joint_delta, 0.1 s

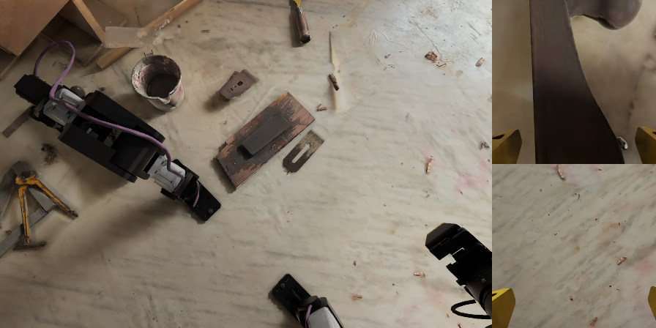R joints -13 77 98 -82 -6 -11, 278 -275 304, 49 1 -87, -1 -100 -1, 94. L joints 104 92 56 -31 5 10, -71 581 67, -2 41 -91, 100 4 0, 80. Camera 36 35 820, 16 16 -97, 71 -71 0

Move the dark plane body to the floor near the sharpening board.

L500499497502500500459
